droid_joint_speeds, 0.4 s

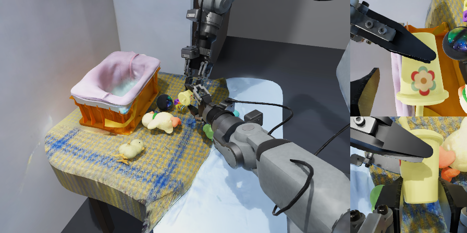R joints 23 37 -84 101 74 -31 -20, 432 -69 148, 7 52 -85, 89 -42 -18, 32. L joints 47 -47 37 -101 51 9 -13, 438 -52 151, 69 -70 -16, -16 7 -98, 71. Camera 291 561 601, 22 -73 -65, -96 -29 0

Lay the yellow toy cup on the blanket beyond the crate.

[-0.10, -0.35, 0.00, 0.01, 0.20, 0.04, 0.40, 1.00, 0.28, 0.56, -0.02, -0.34, -0.04, 0.00, -0.33, 0.24]
